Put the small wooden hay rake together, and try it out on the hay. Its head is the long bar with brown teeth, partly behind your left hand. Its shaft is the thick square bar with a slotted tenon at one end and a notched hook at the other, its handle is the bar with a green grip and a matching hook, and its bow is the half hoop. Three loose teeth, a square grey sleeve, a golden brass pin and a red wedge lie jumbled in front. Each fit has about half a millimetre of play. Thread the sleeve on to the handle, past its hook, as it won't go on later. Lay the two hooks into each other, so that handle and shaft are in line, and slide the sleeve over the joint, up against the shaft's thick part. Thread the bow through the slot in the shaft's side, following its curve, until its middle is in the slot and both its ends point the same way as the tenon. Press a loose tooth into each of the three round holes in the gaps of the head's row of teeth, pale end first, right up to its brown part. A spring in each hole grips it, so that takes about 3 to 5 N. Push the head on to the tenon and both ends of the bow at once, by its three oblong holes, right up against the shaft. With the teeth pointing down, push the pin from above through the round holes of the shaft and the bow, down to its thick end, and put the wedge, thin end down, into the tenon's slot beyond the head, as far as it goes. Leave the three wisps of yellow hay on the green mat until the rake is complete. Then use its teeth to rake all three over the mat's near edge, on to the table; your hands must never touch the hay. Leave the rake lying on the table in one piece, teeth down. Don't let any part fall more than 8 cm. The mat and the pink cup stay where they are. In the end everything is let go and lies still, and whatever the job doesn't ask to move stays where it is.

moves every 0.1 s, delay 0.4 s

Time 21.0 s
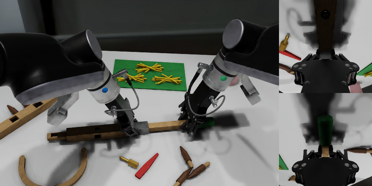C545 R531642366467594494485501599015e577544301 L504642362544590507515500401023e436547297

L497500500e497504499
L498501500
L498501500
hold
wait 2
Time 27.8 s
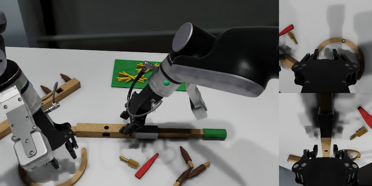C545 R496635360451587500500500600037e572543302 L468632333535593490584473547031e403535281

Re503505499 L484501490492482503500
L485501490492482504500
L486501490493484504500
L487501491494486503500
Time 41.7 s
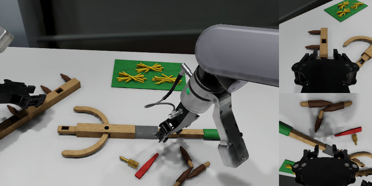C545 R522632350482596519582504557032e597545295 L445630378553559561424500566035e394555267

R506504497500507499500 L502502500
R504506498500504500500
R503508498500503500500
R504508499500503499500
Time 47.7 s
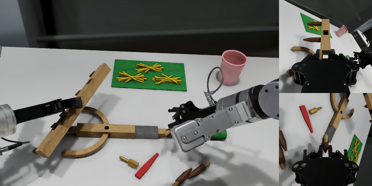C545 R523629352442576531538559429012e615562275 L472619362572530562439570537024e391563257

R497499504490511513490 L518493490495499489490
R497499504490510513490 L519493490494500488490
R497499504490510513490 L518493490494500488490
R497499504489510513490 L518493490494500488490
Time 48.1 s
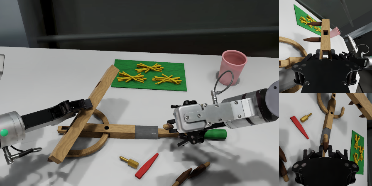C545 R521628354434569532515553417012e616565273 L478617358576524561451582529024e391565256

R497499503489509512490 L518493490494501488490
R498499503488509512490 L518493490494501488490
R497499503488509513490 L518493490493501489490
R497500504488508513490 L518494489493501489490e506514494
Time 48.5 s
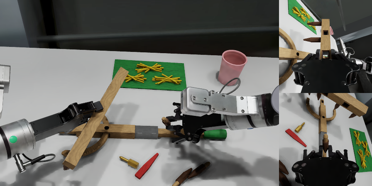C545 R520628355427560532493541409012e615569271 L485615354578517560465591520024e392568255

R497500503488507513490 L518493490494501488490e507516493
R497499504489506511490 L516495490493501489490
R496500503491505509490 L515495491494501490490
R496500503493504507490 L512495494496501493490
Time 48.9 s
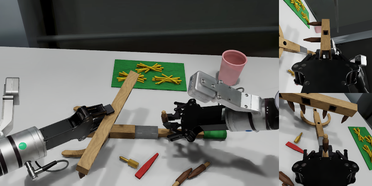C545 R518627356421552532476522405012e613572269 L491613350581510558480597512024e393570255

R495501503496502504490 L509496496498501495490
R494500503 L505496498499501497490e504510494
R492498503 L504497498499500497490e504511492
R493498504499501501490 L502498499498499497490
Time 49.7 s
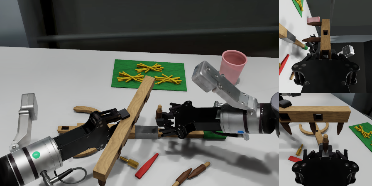C545 R515627358415543531465500406012e609577270 L499612345583501556498600501024e397578251

hold
hold
hold
hold
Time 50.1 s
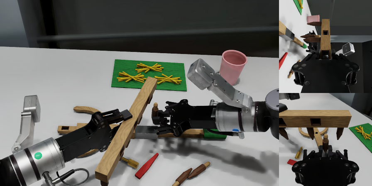C545 R513627359415543532465499406012e608577271 L500611345583501556500600500024e398579251

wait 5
R493501503
R485501505501500501490
R485500505
R490500504500501501490
R496499503
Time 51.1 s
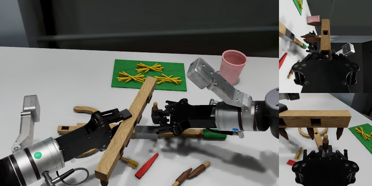C545 R512627359415542532465500407012e607577271 L500611345583500556500600500024e398580250

R498497501
R500494501
R500491501
R501490501
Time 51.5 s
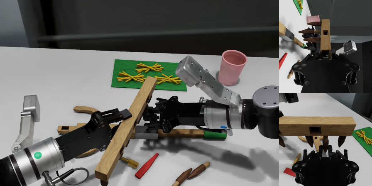C545 R507627361415541533464500407012e604578273 L500611345583500556500600500024e398580250

R501489501
R500487501
R499487501
R500492500
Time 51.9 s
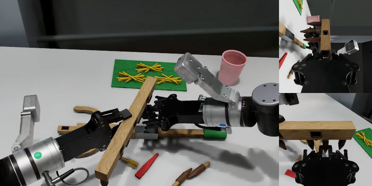C545 R506625361415541533464500407012e604578273 L500611345583500556500600500024e398580250

R499494501
R499496500
R500497500
R500497500
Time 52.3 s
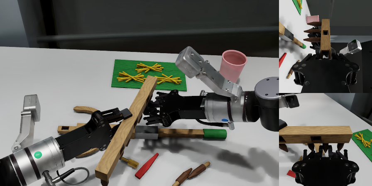C545 R507622361415542533464499407012e605577273 L500610345583500556500600500024e398580250

R499497500
R500498500
hold
hold
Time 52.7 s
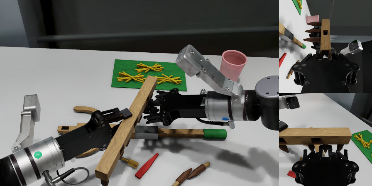C545 R507621361415542533464500407012e606577273 L500610345583500556500600500024e398580250

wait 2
R499499500500499500514
R499499500500499500508
R499499501500500500506
R501504500 L501496499
R501504500 L501496499
R501504499 L501497499
R512499495 L500497500
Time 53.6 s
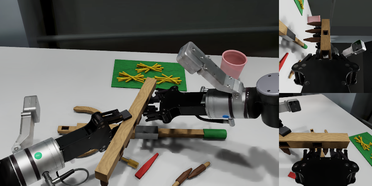C545 R506619361414540532465500406020e606576273 L500612345583501556499600499024e398580250

R523494491500500499500
R523494490502498494500
R515497488504496490500
R508499488506494486500 Le503507494
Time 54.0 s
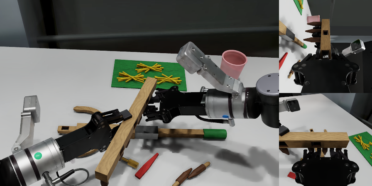C545 R507619361415541532464500407020e606576273 L500611345583501556500600499024e398580250

R506501489506493484500 L500498500e503508493
R504501489506492484500 L501497500
R504502489506492485500 L501495499
R505503489506491485500 L500495500
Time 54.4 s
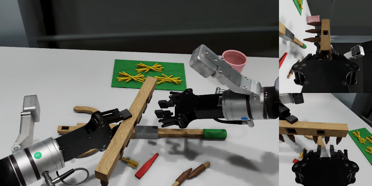C545 R515619356418549531468506406020e612572270 L500611345583501556499600500024e398580250

R505503488505491484500 L499495501
R505503489504490484500 L498497502e503506493
R504502489504490485500 L498498502e504508492
R505503490504490485500
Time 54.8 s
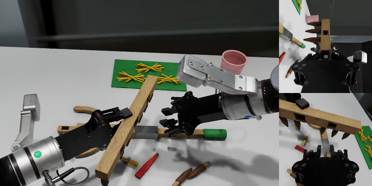C545 R517621352428564527481520404020e615567272 L500609344583500556500600499024e398581249

R504504488504489485500
R504504489503488486500
R504504489502488486500
R505504490502488486500
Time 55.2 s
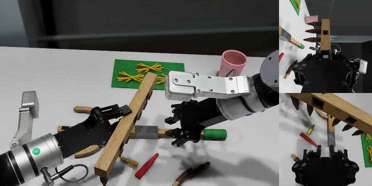C545 R520623347441578522500527404020e615562276 L500608345583500556500600500024e399582247

R505505490502488486500 Le504506494
R505506490501487486500 Le504507494
R504506489501487486500
R505506490500487486500
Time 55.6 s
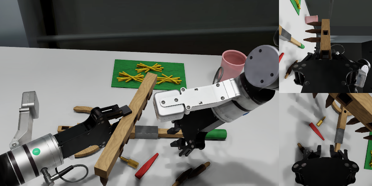C545 R522625342455588516521528406020e613558280 L500608345583500556500600500024e399583247

R505506489499487486500
R506506491499487487500
R506507491498487487500
R507508491498487487500e481478516
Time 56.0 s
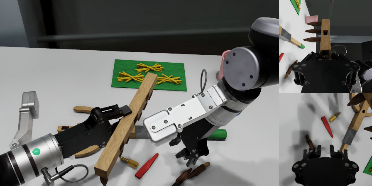C545 R524629336473596509546521414020e608553286 L500608345583500556500600499024e400584246

R505507492498488489500e481475516 Le504506494
R506503497499492492500 Le504506494
R504504499500496495500
R502506500500498497500
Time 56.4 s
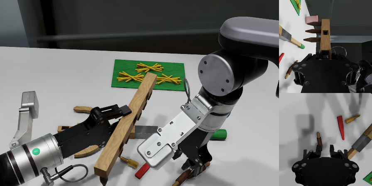C545 R526632332488599502562509422020e602550291 L500608345583500556500600500024e400584245

R502507500e492487505
R502508500500499499500e492484506
R504506502501498497500
R502505501
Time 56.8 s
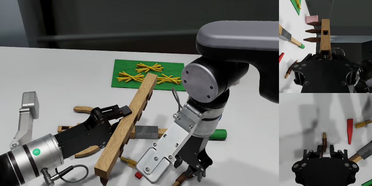C545 R527634330497600500570502429020e597544295 L500608345583500556500600499024e401586244

R501503501
Re498495501 Le503504496
Re498495501 Le503504496
R500499502
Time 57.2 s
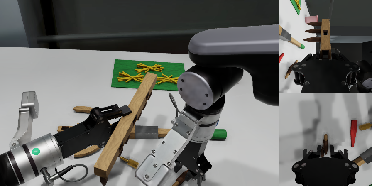C545 R528637329499600500571500430020e595540296 L500608345583500556500600500024e401586244

hold
hold
hold
R500504501500500500505
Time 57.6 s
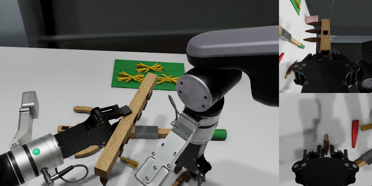C545 R528637329500600500571500430020e594540297 L500608345583500556500600500024e402587243

R500509500500500500505
R500511499
R501509498e494496503
R500508499e494494503
R502507501
R501507500
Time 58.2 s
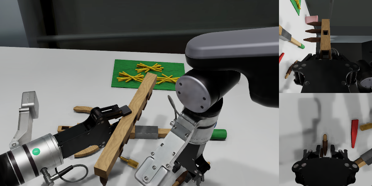C545 R528639330500600500571500430024e593540297 L500608345583500556500600500024e402587243

R501508499
R500506499
R500504499
R500502499e497496501
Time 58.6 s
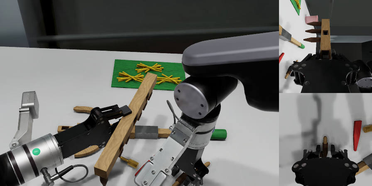C545 R528642330500600500571500430024e592539298 L500608345583500556500600500024e402587243

Re498495501
hold
hold
hold
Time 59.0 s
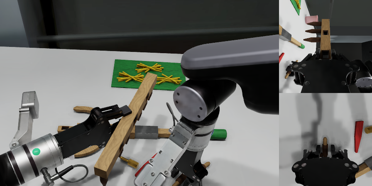C545 R527644330500600500571500430024e591540298 L500608345583500556500600500024e402587243

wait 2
R500500500500500500476
R500500500500499500476
R500500500500499500485
R500500500500500500489
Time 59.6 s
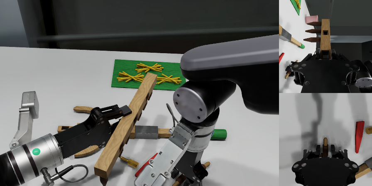C545 R528644330500600500571500430024e591539298 L500608345583500556500600500024e402587243

R500499501500500500489
R500499501500500500489
R499488500500501501490
R498476499501502502490
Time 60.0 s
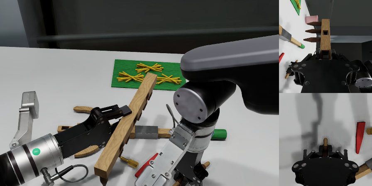C545 R528644330500600500572500430012e591539298 L500608345583500556500600500024e402587243

R495477500503506507490
R492485498503509512490
R492491495503511515490
R491493493503511515490
R491493492502511515490
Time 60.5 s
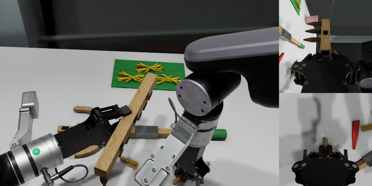C545 R527637330496600502569504428012e595537296 L500608345583500556500600500024e402587243

R491493493502511516490
R491494494501511516490
R491495493500510516490
R491494493500510516490
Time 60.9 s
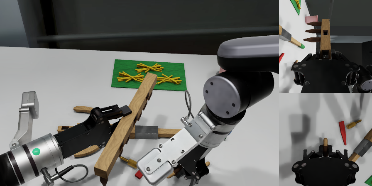C545 R523634329478597508556520419012e605538291 L500608345583500556500600500024e402587243

R492494493500510516490
R492495493499509516490
R492495493498509517490
R492495493498509517490
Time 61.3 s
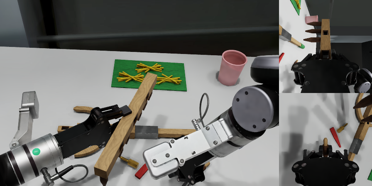C545 R519631328458589516537532413012e614543284 L500608345583500556500600500024e402587243

R492496493498509517490
R492497493497508517490
R493497493496508517490
R493497494496507517490
